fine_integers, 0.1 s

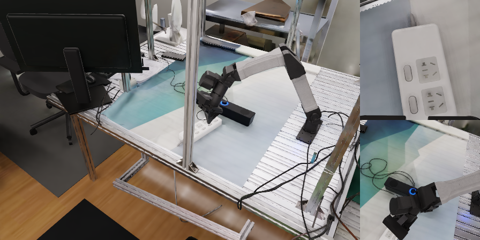R 385 280 55, 19 46 -87, 92 -39 0, 0. Camera -107 1193 914, 45 -63 -64, -81 -58 0
38540,27973,5464,-23194,-15445,-6211,0

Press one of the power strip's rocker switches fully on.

38512,27868,4484,-23239,-15455,-5906,0
